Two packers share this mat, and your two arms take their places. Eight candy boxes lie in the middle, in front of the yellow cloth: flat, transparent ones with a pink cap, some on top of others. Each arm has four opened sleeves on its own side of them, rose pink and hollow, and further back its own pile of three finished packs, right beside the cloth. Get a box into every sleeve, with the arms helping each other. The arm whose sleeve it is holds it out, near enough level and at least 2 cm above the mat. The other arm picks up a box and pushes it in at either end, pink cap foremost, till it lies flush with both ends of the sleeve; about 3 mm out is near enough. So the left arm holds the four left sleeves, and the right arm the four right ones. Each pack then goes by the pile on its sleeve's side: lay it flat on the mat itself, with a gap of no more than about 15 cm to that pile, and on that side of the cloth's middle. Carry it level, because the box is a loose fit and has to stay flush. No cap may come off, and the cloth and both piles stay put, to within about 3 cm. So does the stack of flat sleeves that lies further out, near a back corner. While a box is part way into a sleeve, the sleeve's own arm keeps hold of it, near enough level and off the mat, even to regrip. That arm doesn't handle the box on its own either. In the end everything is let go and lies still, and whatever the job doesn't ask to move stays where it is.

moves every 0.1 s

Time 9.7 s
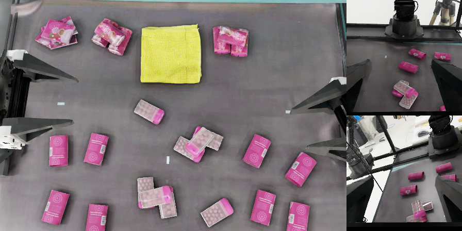C574 R546624284401501489490538592063 L460626296600503499499496400063

R500504499498500498500 L501505498504501503500
R500508498495500495500 L502508496509502505500
R499521496489499488500 L508515489521506512500
R498530494485499482500 L513518483530510517500
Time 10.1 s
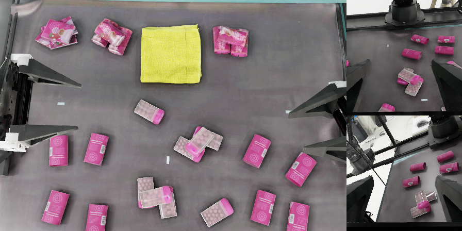C574 R546628283401509489494548588063 L462632294599515496495511401063

R498541492480501475500 L520516477538515520500
R499546490477503472500 L525513475541519520500
R500544489474506471500 L529510474542522520500
R502541488473508471500 L531508475540524519500
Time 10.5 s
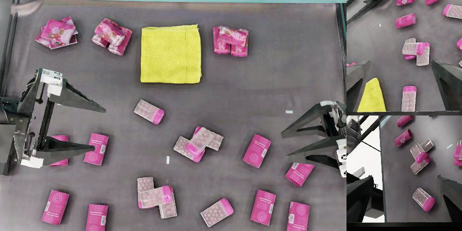C574 R547646280409539486520571568063 L470640285589545489463554424063

R504538487474510472500 L535506475537525517500
R506535485475510473500 L537506474537527516500
R509533483476511472500 L540508474537529516500
R511532482475512472500 L542510473537530516500
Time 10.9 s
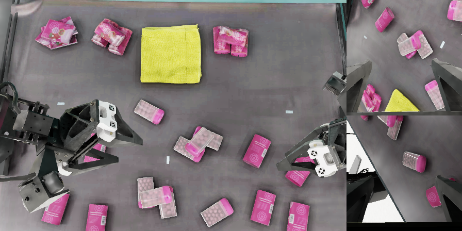C574 R550660276425564481555575537063 L482647277570570488430566474063

R513530479476513471500 L545514472535531515500
R515529478477515471500 L546517471534533515500
R517527476479515470500 L547524470532534515495
R519526475481515469500 L547528469531535516495
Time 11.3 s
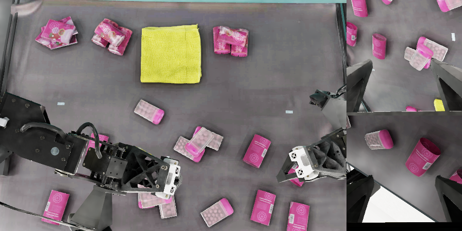C574 R557672269449582473584554503063 L497659267549587496418547533060

R522525475483515467500 L543536466529535516500
R524523475485514467500 L541543465527535517500
R523520479489513469500 L533545465522532517500
R521518483493511472500 L526542467518529515500
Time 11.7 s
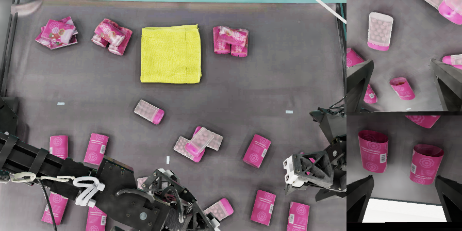C574 R565682262479592466597515480063 L509679256526596509435510576058

R515511488496507480500 L517526476511521510500
R511507493498504487500 L511513482506514506500
R505502496499501494500 L508496491502507501500
R501499497 L506486496500503499500
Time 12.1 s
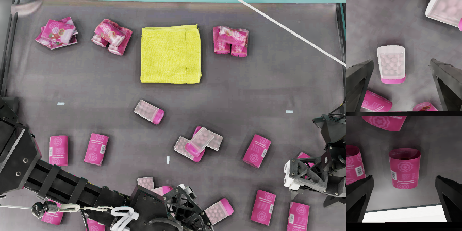C574 R569685260492593465597499474063 L512690251518597514448497585058

R498497497 L505481498499501497500
R498497498 L504481498499501497500
R498497498 L504482498499501497500
R499497498 L504481498499501496500
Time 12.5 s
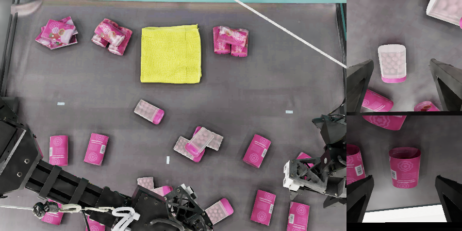C574 R569685260492593465597499475063 L512689251518597514448497586058

R499497499 L503483498499501497500
R499498499 L503483498499500497500
L502487498
L501491498
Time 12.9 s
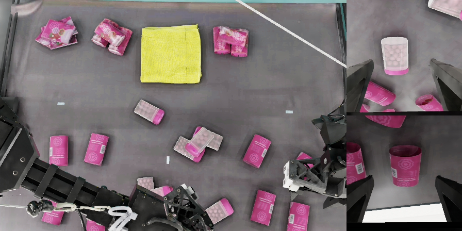C574 R569684259492593465597499475063 L513686251520597514449498586058

L501496499
L501498501
hold
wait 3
R500505498 L503505500
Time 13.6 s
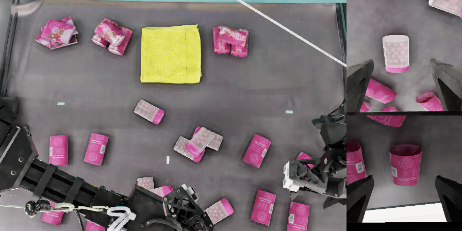C574 R569684259491593464597499475063 L513685251520597514449499586058

R499509495 L506509500
R499520490 L510522500
R499528486 L513535502
R500530487 L510541504
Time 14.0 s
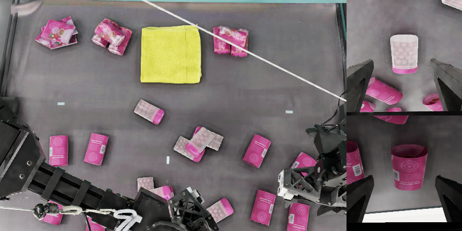C574 R567690255490593464597500475063 L516689249522597513449500586058

R503529491 L508539506
R504523496 L505532508
R505518498 L504527509
R506511501 L502521509
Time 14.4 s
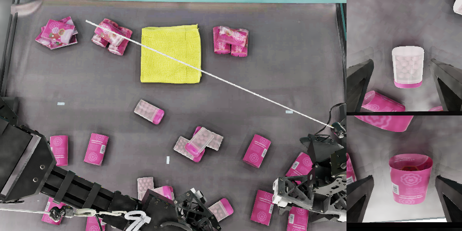C574 R566696252490593464597500475063 L518695249522597513450500586058

R506507503 L501516507
R506505503501500498490 L500514507501500502489
R506505503501500498490 L500513507501500502489
R506504503501500499494 L499513507501499502494
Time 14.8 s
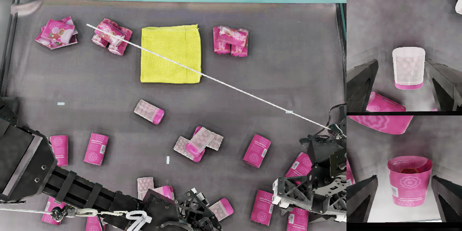C574 R566697252491593464597500475054 L519696249522597512450501586048

R506504503 L499513507
R506504503 L499511506
R503502502 L499507504
R502501501500500499476 L499503502500500501476
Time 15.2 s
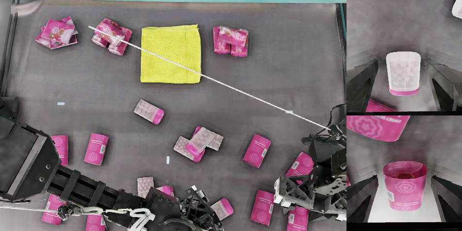C574 R568697253491593465597499475049 L519699251521597513449499586043

R501500500500500499476 L499502500500500501476
R500500500500500500486 L499502500500500500487
R500500500500500500490 L499501499500500500491
R500500501500500500490 L499502500500500500491
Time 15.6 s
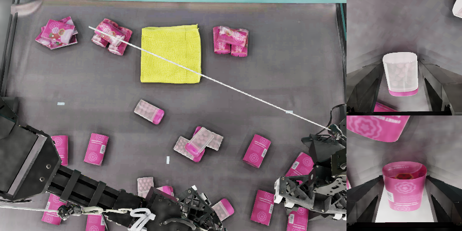C574 R568697253491593465597499475041 L519699251521597513449499586034

R500500500500500500490 L498502500500500501491
R500493500 L498495500
R500485500 L499487500
R493466506499504500490 L497467504
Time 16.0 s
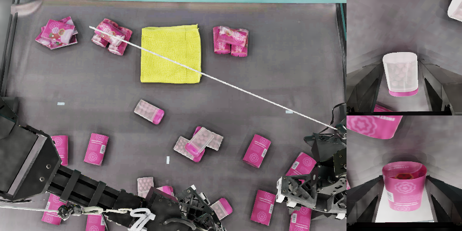C574 R569695253493593465597498474041 L517698252518597514449497586034

R485451511499507501490 L496448506499501499490
R466460530500519502490 L483446522498504497490
R452476546501528503490 L469455540498507496490
R442489557501536503490 L458473553498508496490
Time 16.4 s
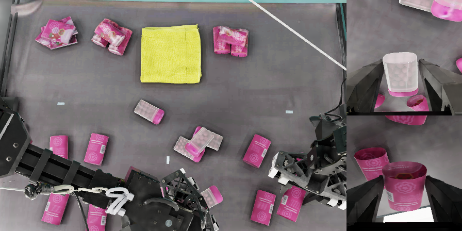C574 R559684264485593468587497451041 L509686260519597513455497589034

R441494559500537502490 L453485558499508497490
R441496559500537502490 L452490555499508498490
R440495560501537502490 L452493552499508498490
R444495556501534502490 L472494543499505499490
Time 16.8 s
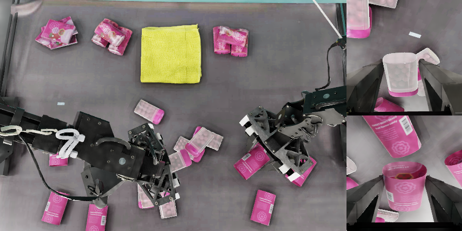C574 R540684284473594478556497418041 L493684280521597509465499594034

R447495553501531502490 L493495535499504498490
R460494540501523503490 L508497521
R470494529501516503490 L515498512
R481493515501508503490 L513497504
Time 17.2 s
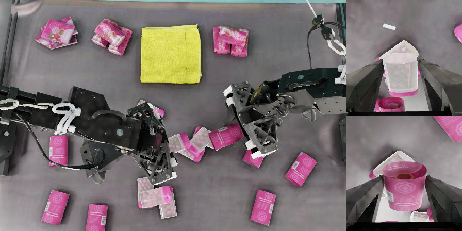C574 R530685296468594487533498406041 L494683288523597508467500594034

R488494508501503503490 L508499500
R492494504 L505499500
R492493504 L504499500
R493493504 L504499500
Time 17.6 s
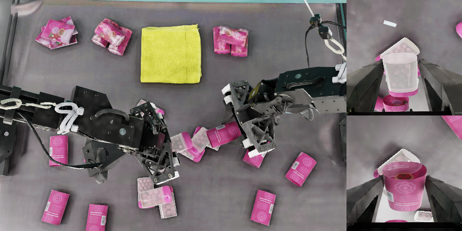C574 R529685297468594487532498405041 L495683288523597508467500594034

R493493504 L504500501
R494494503 L503500500
R496497503 L502500501
R498497501
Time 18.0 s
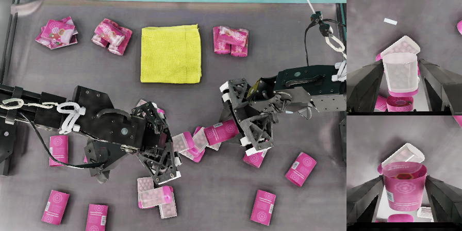C574 R527684298466593488531499405041 L496683288523597508467500594034

R499498500
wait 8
L503500501
L507501502500502500490
L510501503
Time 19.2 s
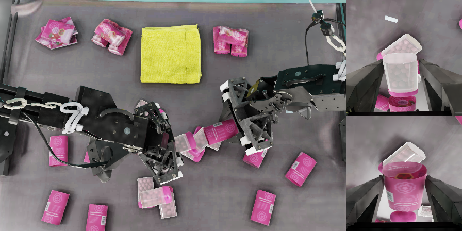C574 R527683298466593488531499405041 L497683288523597507469500595034

L510502504
L511501503
L511501503500501500490
L511500503
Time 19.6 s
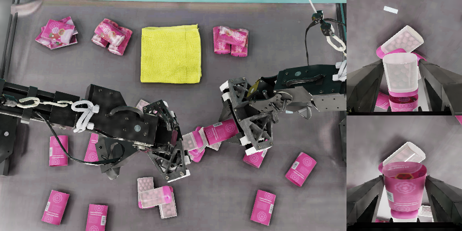C574 R527683298466593488531499405041 L501684289523597507470500595034

L511500504
L511499504
L511498504
L513499505
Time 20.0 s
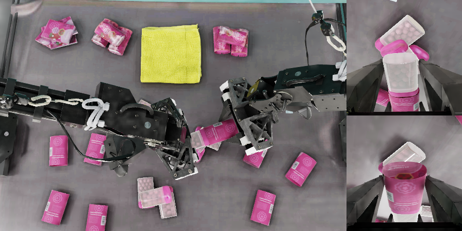C574 R527683298466593488531499405041 L505684290523597507470500595034

L517500507
L521500508
L522500508
L519499507
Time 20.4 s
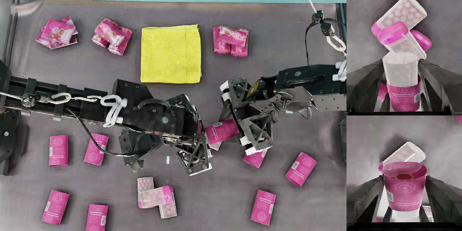C574 R527683298466593488531499405041 L512684292523597507470500595034

L516498506
L509498503500500500515
L505498502500500500515
L497498497500500500511
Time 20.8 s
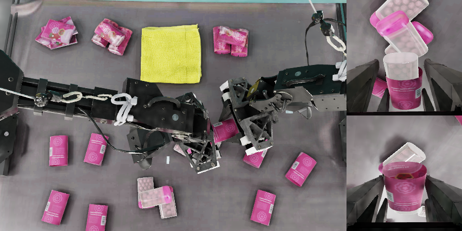C574 R527683298466593488531499405041 L515685293522597507470500595047

L490498493501499499500
L482498491501498500500
L478493488
L483491489500498499487
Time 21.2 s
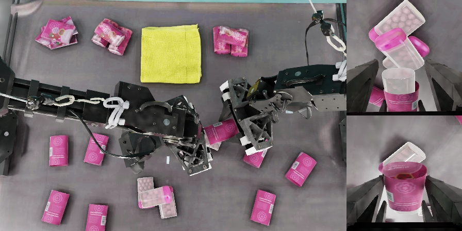C574 R527683298466593488531499405041 L509686292521597508467499595045

L489492491500498498487
L498493498500499498478
L504493502500500499484
L509493503500500499491
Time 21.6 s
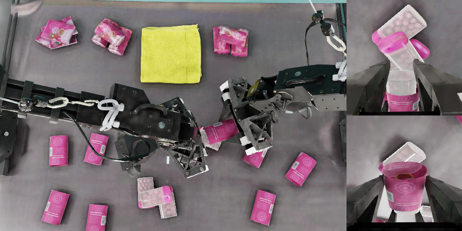C574 R527683298466593488531499405041 L509685291522597508466499594021

L513495505
L514497506
L514498506
L513498505
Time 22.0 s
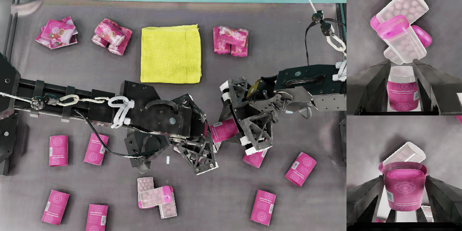C574 R527683298466593488531499405041 L514685293522597508466499594021

L511498505
L509497503
L509496504
L501496502
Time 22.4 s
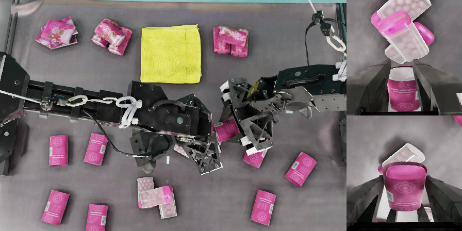C574 R527683298466593488532499405041 L515685293520598508467499594020

L494496500
L495496500
L496494500
L497494500
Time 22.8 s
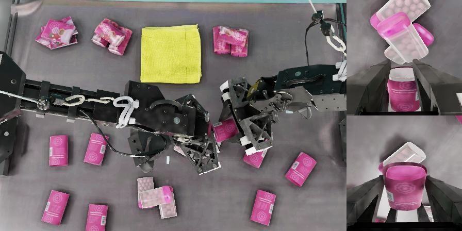C574 R527683298466593488531500405041 L515686293521597508467499594020

L497495500
L498494500
L497494501
L498495500
